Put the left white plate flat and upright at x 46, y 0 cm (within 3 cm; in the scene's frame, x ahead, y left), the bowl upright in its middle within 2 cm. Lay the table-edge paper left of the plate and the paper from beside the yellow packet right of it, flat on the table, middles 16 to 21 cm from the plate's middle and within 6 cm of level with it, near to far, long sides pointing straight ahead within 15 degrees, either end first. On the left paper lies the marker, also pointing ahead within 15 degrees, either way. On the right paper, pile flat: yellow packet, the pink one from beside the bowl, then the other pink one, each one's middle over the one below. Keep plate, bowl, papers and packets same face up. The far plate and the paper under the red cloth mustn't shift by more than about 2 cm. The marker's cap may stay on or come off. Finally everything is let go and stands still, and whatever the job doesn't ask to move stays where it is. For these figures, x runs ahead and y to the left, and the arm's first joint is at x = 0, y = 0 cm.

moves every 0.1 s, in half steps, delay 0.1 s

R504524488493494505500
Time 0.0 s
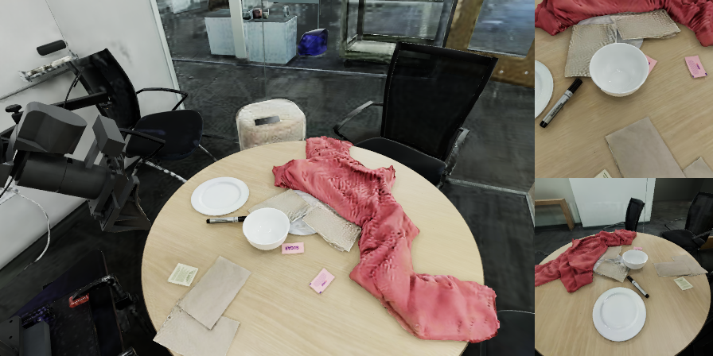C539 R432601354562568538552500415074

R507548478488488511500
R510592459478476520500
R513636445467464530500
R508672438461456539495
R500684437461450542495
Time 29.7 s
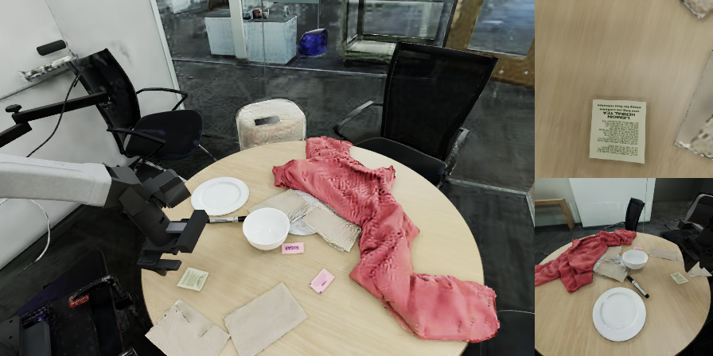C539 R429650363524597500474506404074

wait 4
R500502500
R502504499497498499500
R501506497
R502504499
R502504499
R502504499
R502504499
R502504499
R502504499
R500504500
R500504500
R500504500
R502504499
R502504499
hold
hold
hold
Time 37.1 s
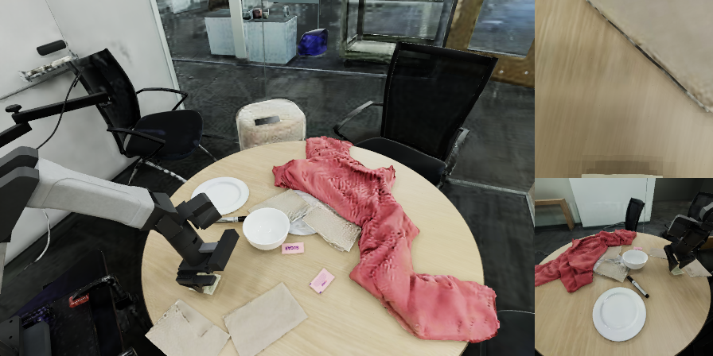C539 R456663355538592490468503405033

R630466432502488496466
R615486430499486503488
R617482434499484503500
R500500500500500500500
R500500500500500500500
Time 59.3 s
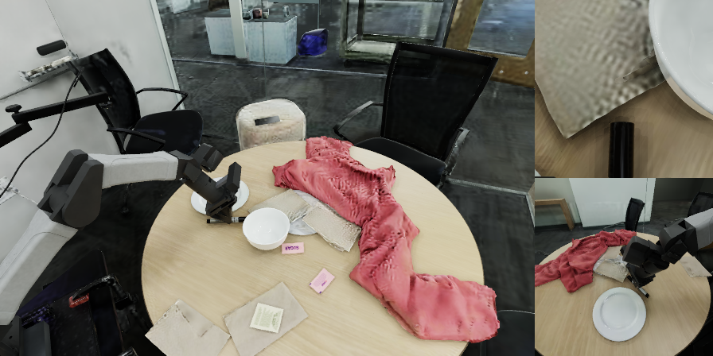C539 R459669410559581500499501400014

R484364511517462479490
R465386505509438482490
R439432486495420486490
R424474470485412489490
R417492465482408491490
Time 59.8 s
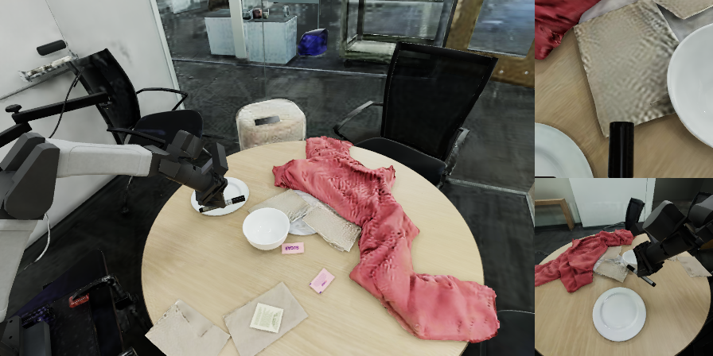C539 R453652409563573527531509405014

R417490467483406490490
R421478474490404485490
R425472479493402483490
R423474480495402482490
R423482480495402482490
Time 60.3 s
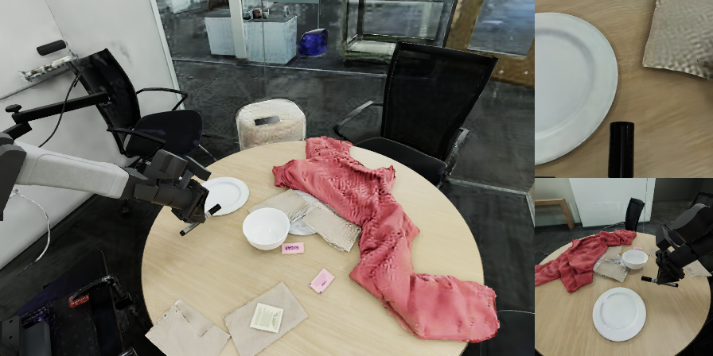C539 R439655399542576550576500435014

R422488479496402483490
R422492479497402482490
R424492477499402481490
R422494476501402480490
R426500478502402479490
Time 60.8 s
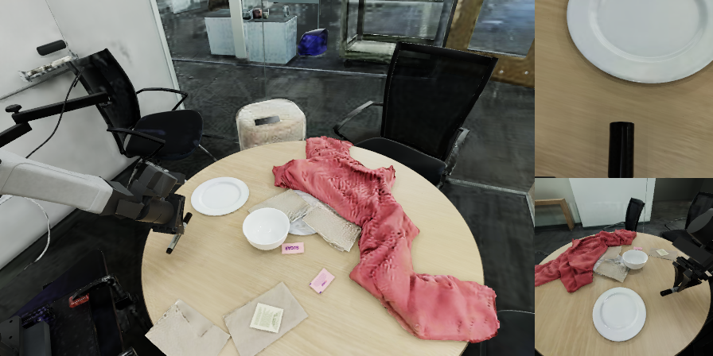C539 R424659390510578561599497487014

R432504479502402479490
R447516486501426487490
R460524491500452493490
R472532495499474498490
R472546488493484505490
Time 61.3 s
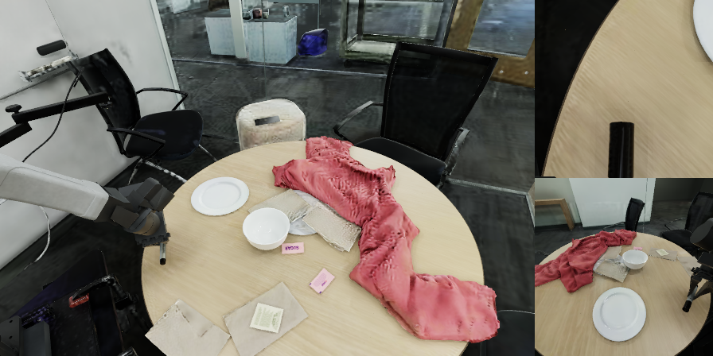C539 R415662386488579560596494526014

R473548485490490507490
R476542487491492504490
R482530491494494502490
R483524493494494502490
R485520493496494501490
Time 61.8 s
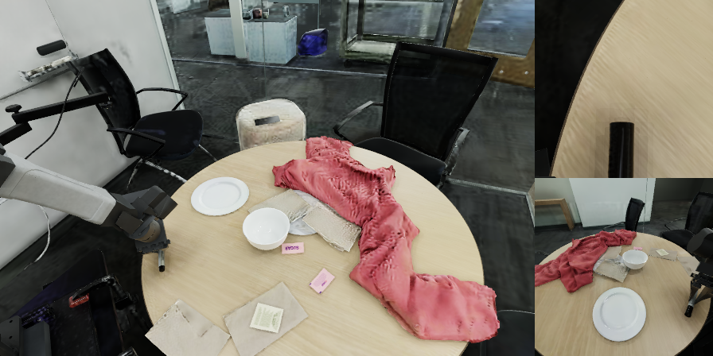C539 R413667384484581557596499528014

R488516496497494499490
R489510498497494499524
R490506500499496498524
R490506500499496498521
R490506500
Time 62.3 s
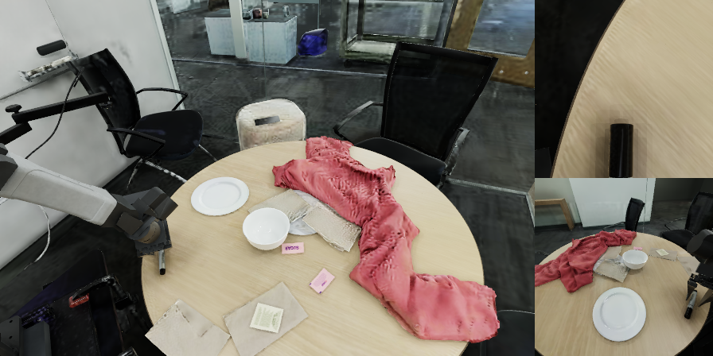C539 R412668384483581557596499529038

R490506500
R492506498
R490506500
R493506500
R496504501
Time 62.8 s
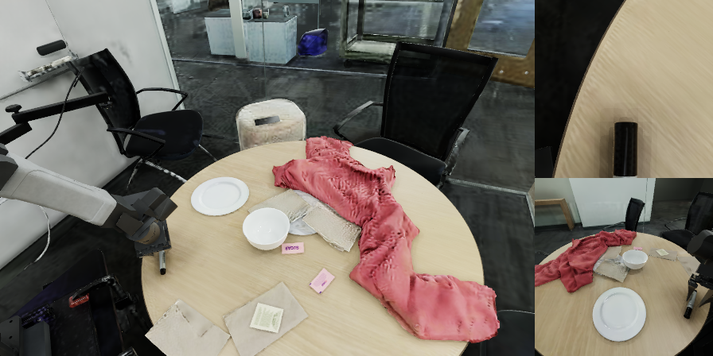C539 R412668384483581556596500529037

hold
hold
hold
R507472510506498491500
R517442517513500486500
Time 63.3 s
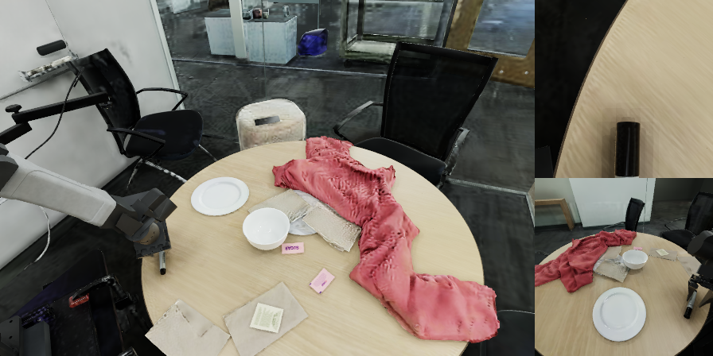C539 R412669384483581556595499530037

R543418555519514482500
R568400594525530480500
R587414630522550490500
R598428649520564501500
R600454652517574510500
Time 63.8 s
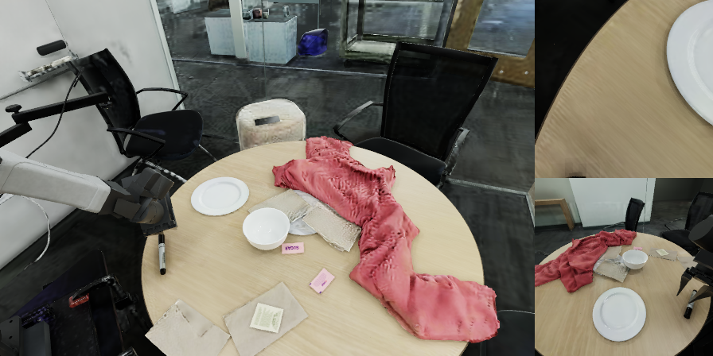C539 R423654403501572569598485515037

R593482638512580518500
R590488634511582519500
R595480638514584517500
R591472624515578514494
R582474609515572511494
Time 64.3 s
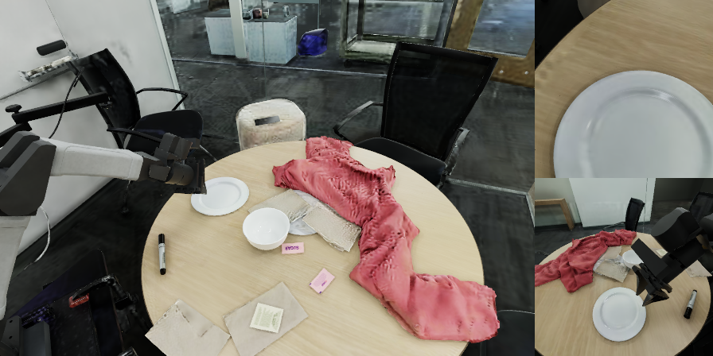C539 R439652433526568568595493471033

R565482577511558509500
R551488557509546506500
R532494529506530505500
R522494514506520501500
R513496505503512501500
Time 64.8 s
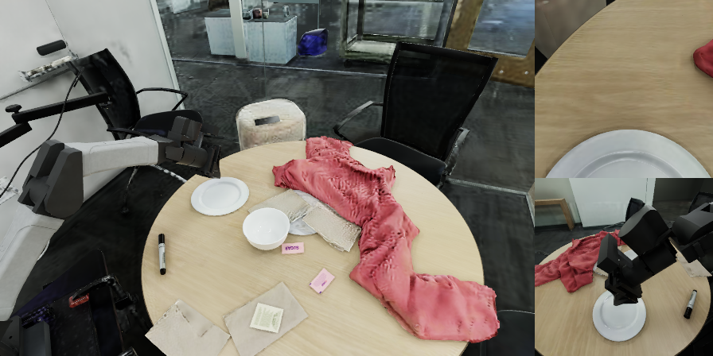C539 R447651444539567564586498449031

R512496506503510501500
R510496508503508501500
R508494509503506501500
R505496504
hold
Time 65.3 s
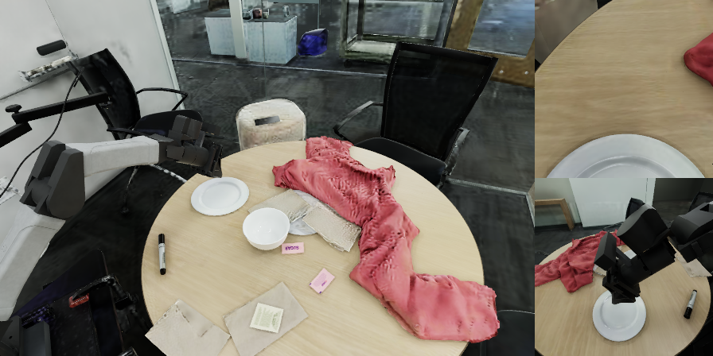C539 R448650445541566563584499446031

hold
hold
hold
hold
R509534499498500501500
R518568495497502502500
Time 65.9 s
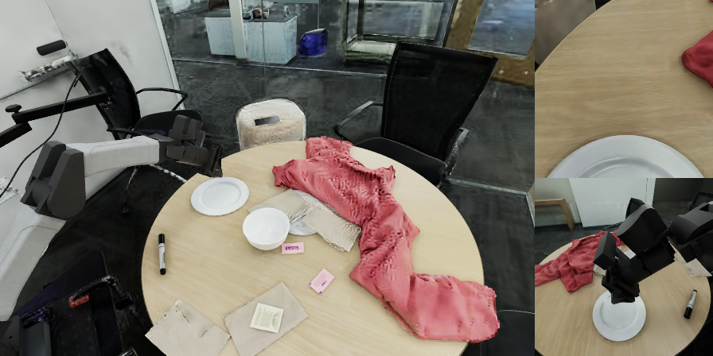C539 R448651445542566563584499445031

R516590489492502506500
R511596480488502508500
R507566483492502506500
R509536489
R512512492500502500500
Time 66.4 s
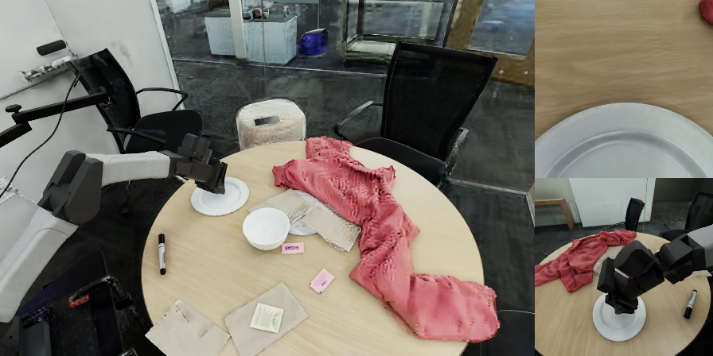C539 R447668443539572558584499445031

R512510492
R509518489497502502500
R508524487
R507528485
R507528485495502503500
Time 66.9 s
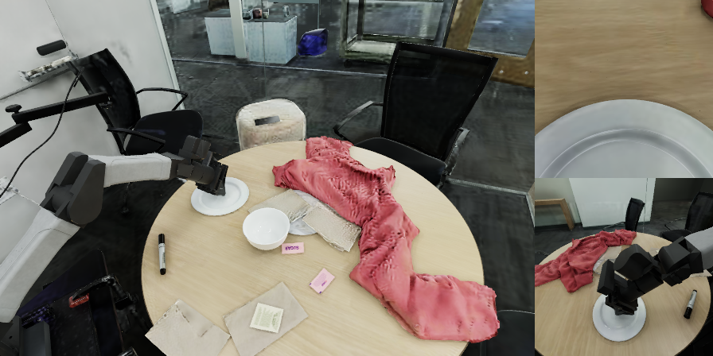C539 R448669443539572558584499445031

R507528483
R506528484
R497526475
R490526468
R477526455495500503500
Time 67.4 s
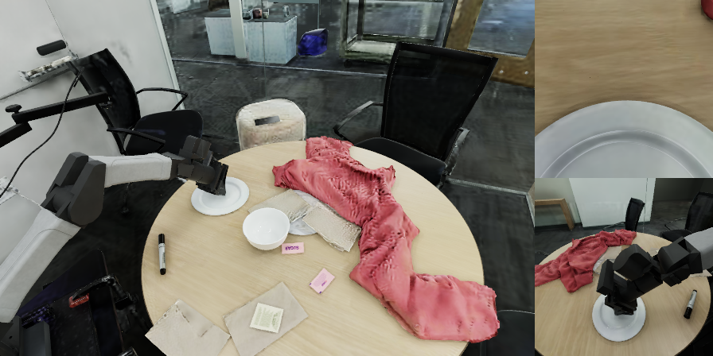C539 R448669444539570559584499445031

R465526442492500506500
R458524432489498505500
R458522432489498505500
R458520436489498505500
R457520442489498505500
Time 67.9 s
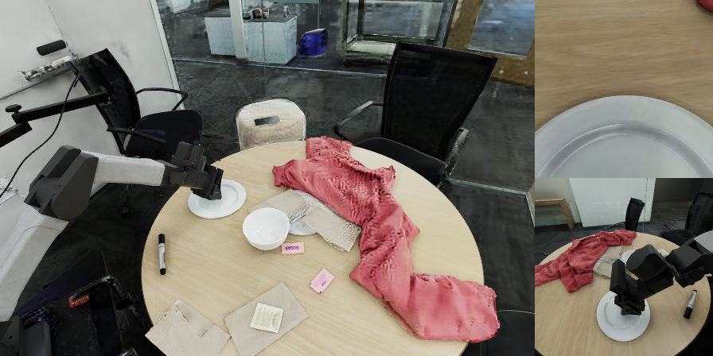C539 R444669438540569560583500445031

R465520453489498505500
R474518462489498505500
R482498474492498503500
R485478479496498501500
R485478479
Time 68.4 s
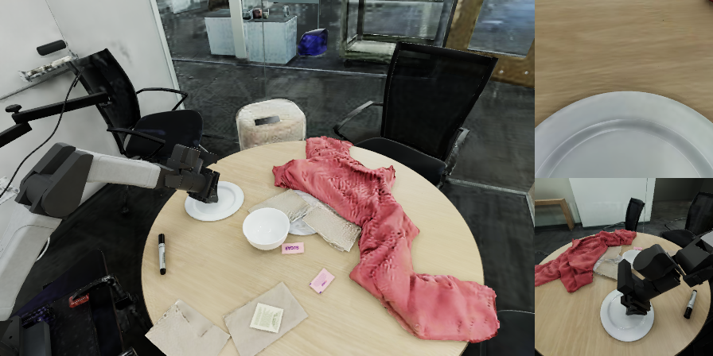C539 R442669436540570560583500445031

R486480480
R489480484
R489480484
R489480484
R489480484
R494480492
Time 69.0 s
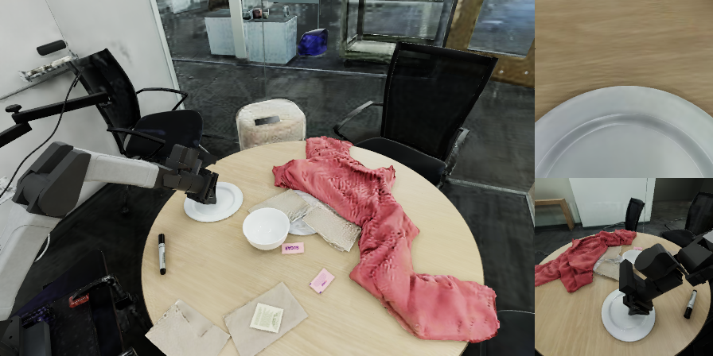C539 R441669434539571558583500445031

R499480498
R502480503
R503482505
R503486505
R504492502
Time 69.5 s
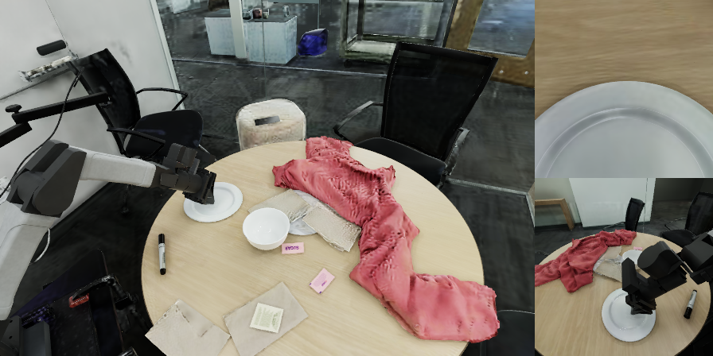C539 R440667433539571558584499445031

R502498503
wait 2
R505472507506500498500
R508444512511500495500
R502418530509512489500
R494406548507524485500
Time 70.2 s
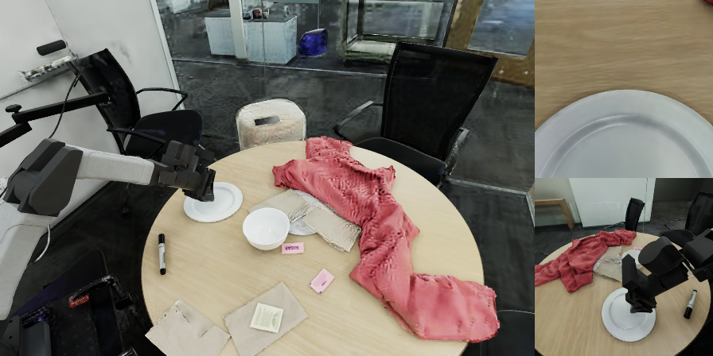C539 R441662434541569560583498445031

R479426568497542485490
R470442584491556484490
R482468576493558483478
R493518546491554487480
R510560508489542495490
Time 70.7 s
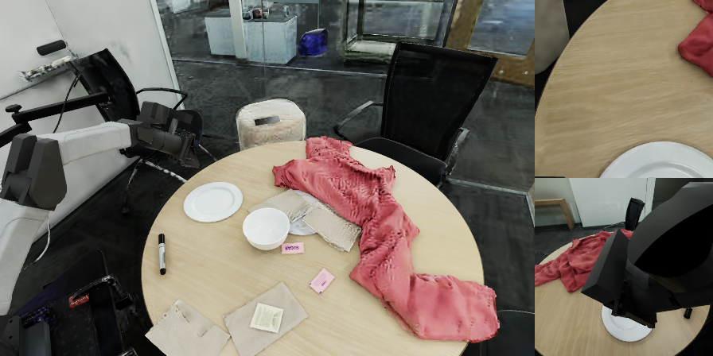C539 R430642450560566546569487429000

R528568491492530498500
R530556487496520501500
R526540492498514501500
R523536494498510501500
R520540494497508502500
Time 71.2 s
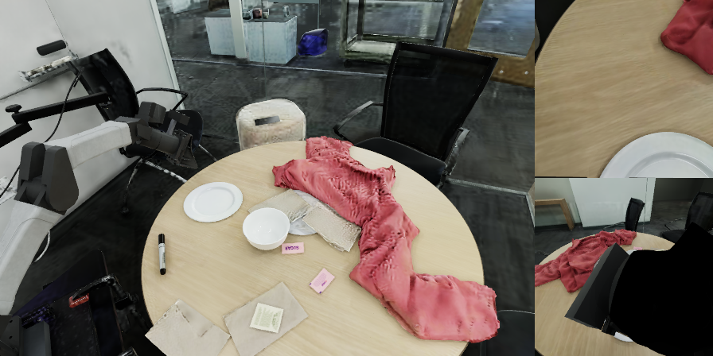C539 R432645450566565538561484422000

R513546491495506503500
R506540491495504503500
R499520496
R497502499
R497496502
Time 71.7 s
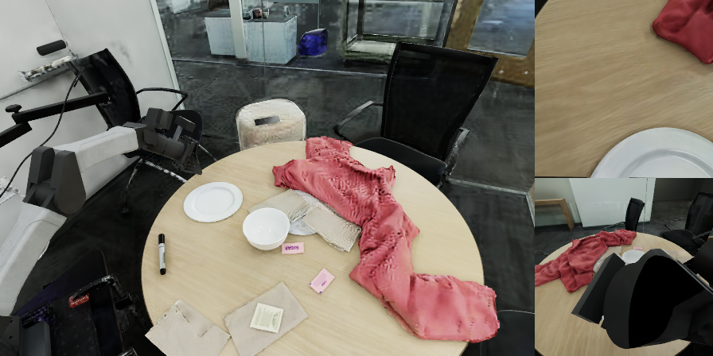C539 R434651449566567534558483420000

R497496502
R497496502
R498496501
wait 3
R513510523514498495500
R531524544525498490500
R524534532517498493500
R525552522511498495500
R528572522511498495500
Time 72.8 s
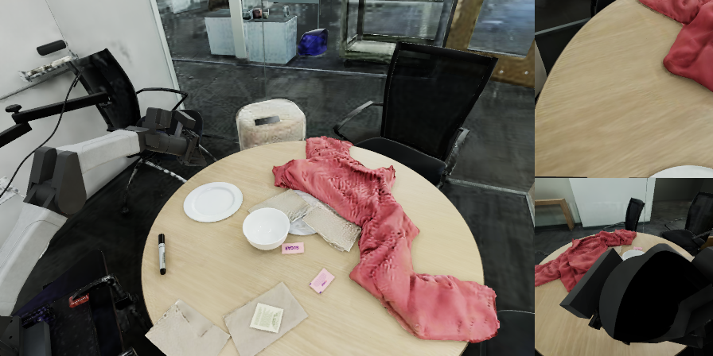C539 R438648458571554546557495418000

R531586524513498494500
R530592523511496495500
R521600510
R513602501495496503500
R506580498492496503500
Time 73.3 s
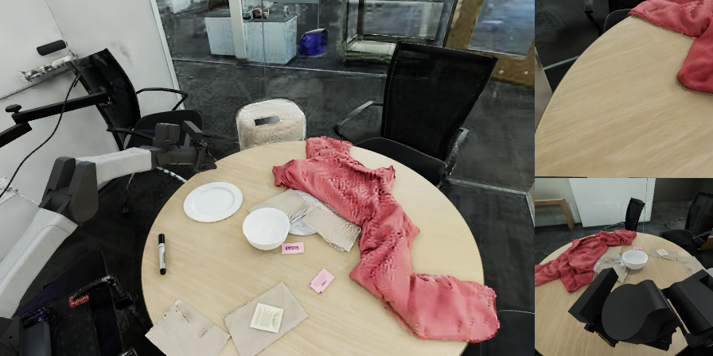C539 R443663463573546550556500417000

R504550502497496502500
R503522505498496501500
R503510508
R503514505
R500526500497496502500
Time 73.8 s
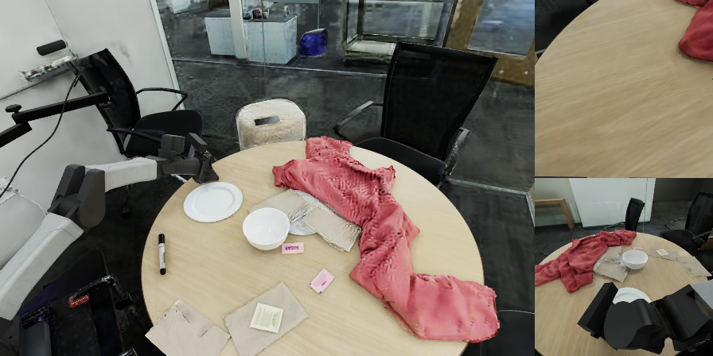C539 R443669463573548549556499417000

R498524489497504502500
R496520481497514502500
R494510467499530503500
R493506454499542503500
R490502446501548502500
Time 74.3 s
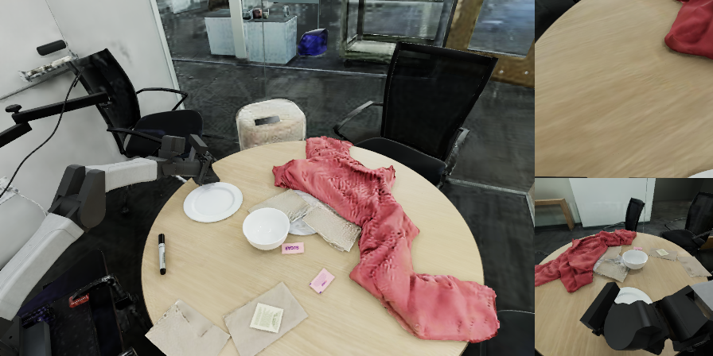C539 R444670459578548541547500412000

R485500440500548500500
R486502437500546500500
R489502435498544501500
R493502434500536500500
R498500433499526498500
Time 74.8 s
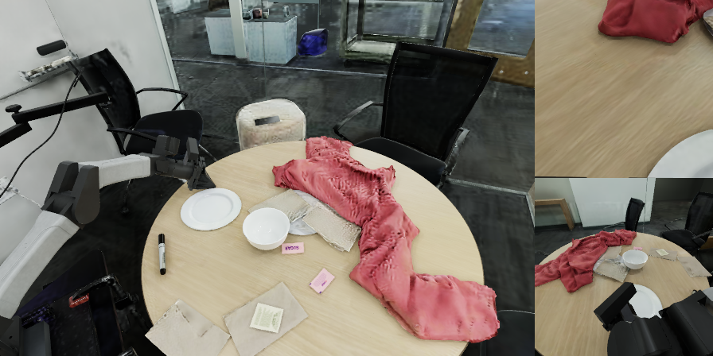C539 R441670450585549519522501402000

R499502432497514499500
R501502434494506499500
R504502432493502500500
R509504428491500501500
R512502443491498501500
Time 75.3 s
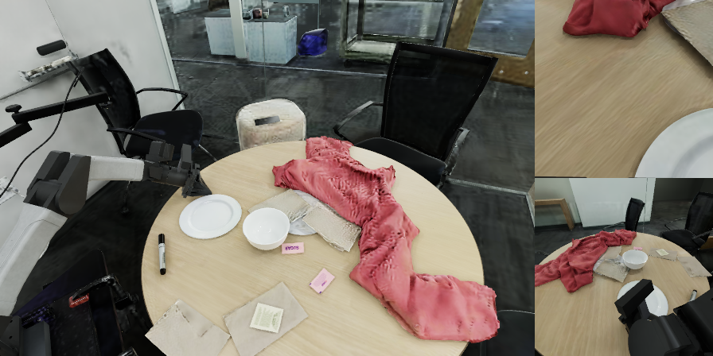C539 R439670441587547517517503402000

R514502447489498502500
R515502448489496502500
R514502447489496502500
R514502454489496502500
R512502458489498502500
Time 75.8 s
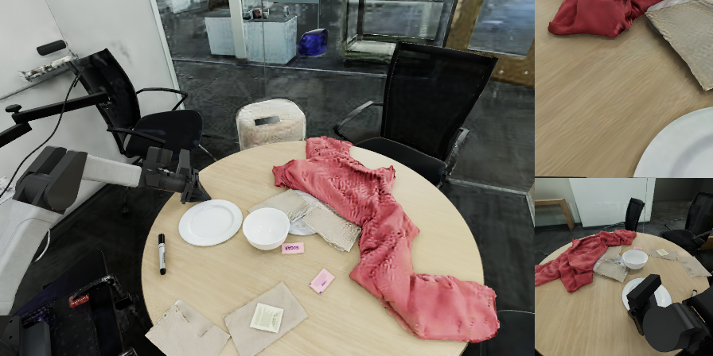C539 R440670435587547518519503402000

R512502460491498504500
R512502458492498503500
R512502458492498503500
R513502455491498501500
R512502460489498502500
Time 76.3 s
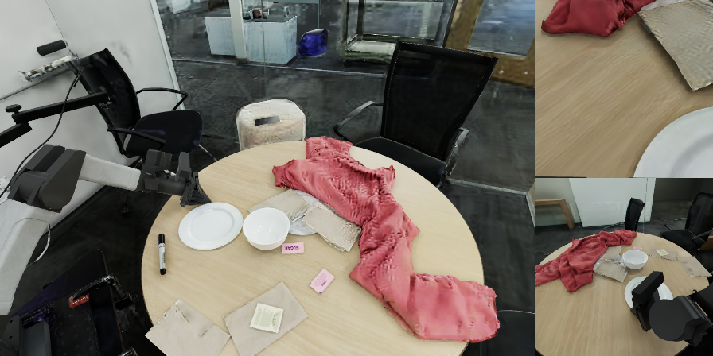C539 R440670432586547519520503402000

R511502466489498502500
R511502470492498503500
R510502472492500503500
R510502472491500501500
R511502473491500501500
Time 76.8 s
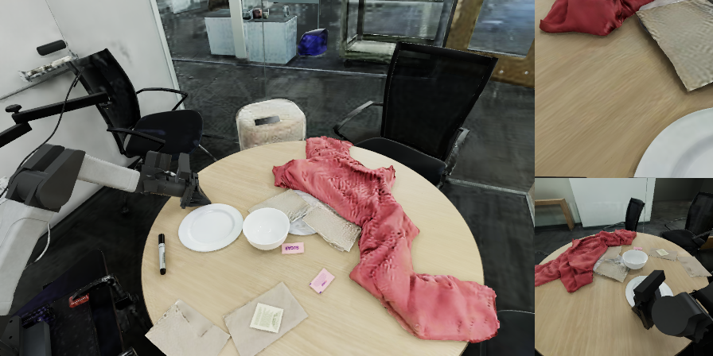C539 R440670431586547520521502402000

R509502477492500503500
R507500485
R506500491
hold
hold
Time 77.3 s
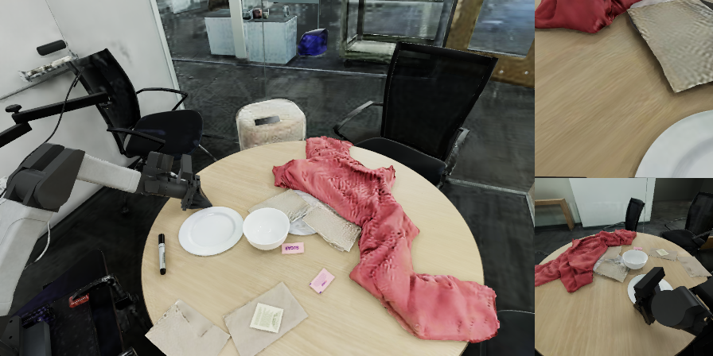C539 R442670428585549518521499402000

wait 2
R496500488
R495500475502502499500
R493502461499498498500
R492502457499494498500
R493502454497490499500
